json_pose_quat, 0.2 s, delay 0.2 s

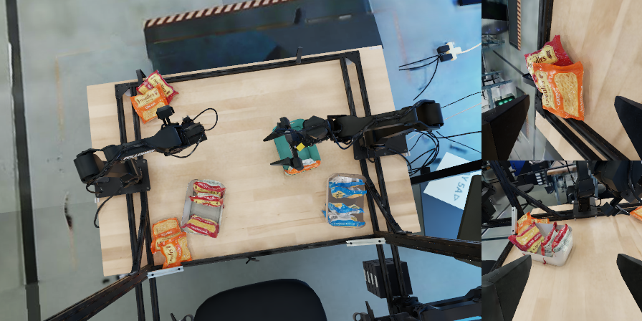R -18 -54 252, -16 91 -37, 98 9 -18, 79. L 173 278 125, 68 15 -72, -71 -15 -69, 79. Camera -209 74 1448, 15 -2 -99, -15 -99 0
{"right": {"position": [-0.018, -0.054, 0.252], "rotation": [0.461, -0.593, -0.578, -0.318], "gripper": 0.079}, "left": {"position": [0.173, 0.278, 0.125], "rotation": [0.292, -0.721, 0.584, -0.232], "gripper": 0.079}}

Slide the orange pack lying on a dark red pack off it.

{"right": {"gripper": 0.080}, "left": {"position": [0.201, 0.333, 0.105], "rotation": [0.367, -0.725, 0.529, -0.247], "gripper": 0.080}}
